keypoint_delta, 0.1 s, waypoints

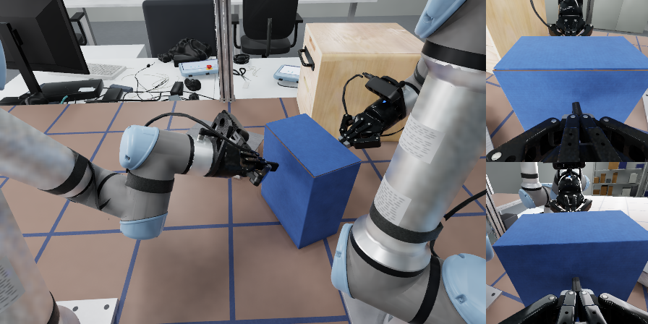R 233 437 564, -81 46 -35, -40 1 92, 0. L 65 436 490, 81 47 36, 40 0 -91, 0. Camera 644, 0 65 76, 100 1 0

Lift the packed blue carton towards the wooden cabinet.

R497498499501501500501501500 L503499501499502500499502500
